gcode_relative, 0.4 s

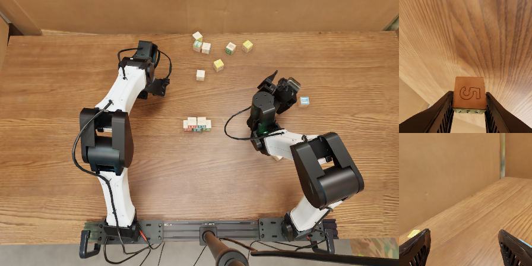R 449 -241 159, 82 -57 -10, -58 -79 -22, 72. L 479 260 68, 27 39 -88, -96 8 -27, 29. Camera 26 37 893, 32 -1 -95, -1 -100 0

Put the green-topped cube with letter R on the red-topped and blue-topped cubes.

T1 G91 G1 X0.0 Y0.0 Z0.0 A0.0 B0.0 C0.0 S72.5
T2 G91 G1 X-41.9 Y-69.3 Z10.3 A-24.2 B-12.1 C22.0 S18.1
